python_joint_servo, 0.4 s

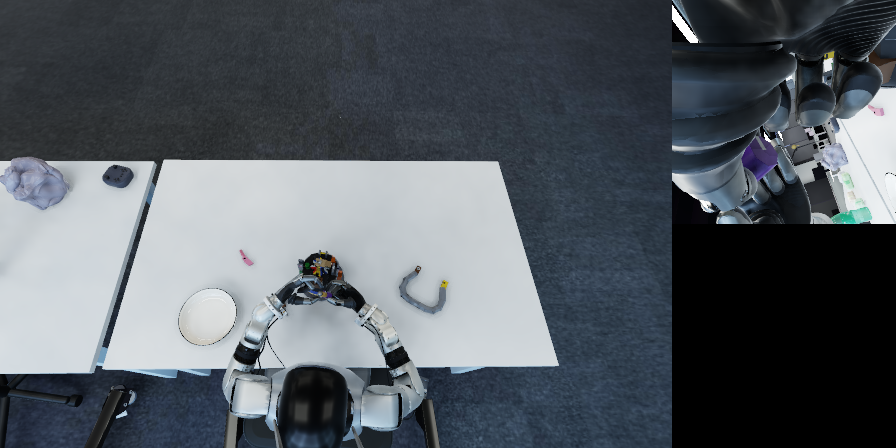R joints -8 -31 27 -8 52 8 23, 264 0 207, -18 66 73, 92 38 -12, 18, tips -41 77 128, -38 109 127, -32 75 77, -47 78 73, -57 81 60. L joints -1 23 -9 -25 -14 5 -27, 259 22 239, -25 -96 13, 93 -20 31, 23, tips 14 79 131, 11 115 130, 14 81 76, 29 84 75, 42 84 66. Camera -6 -28 1121, 48 2 -88, 8 -100 2
right.servo_j([-0.134, -0.544, 0.478, -0.143, 0.909, 0.134, 0.399])
right.gripper.move(0.018)
right.move_thumb(-0.041, 0.077, 0.128)
right.move_index(-0.038, 0.109, 0.127)
right.move_middle(-0.032, 0.075, 0.077)
right.move_ring(-0.047, 0.078, 0.073)
right.move_little(-0.057, 0.081, 0.060)
left.servo_j([-0.012, 0.407, -0.160, -0.433, -0.244, 0.086, -0.476])
left.gripper.move(0.023)
left.move_thumb(0.014, 0.079, 0.131)
left.move_index(0.011, 0.115, 0.130)
left.move_middle(0.014, 0.081, 0.076)
left.move_ring(0.029, 0.084, 0.075)
left.move_little(0.042, 0.084, 0.066)

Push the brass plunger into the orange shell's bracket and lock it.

right.gripper.move(0.000)
left.servo_j([-0.029, 0.452, -0.079, -0.398, -0.322, 0.083, -0.536])
left.gripper.move(0.027)
left.move_thumb(0.014, 0.079, 0.130)
left.move_index(0.012, 0.114, 0.129)
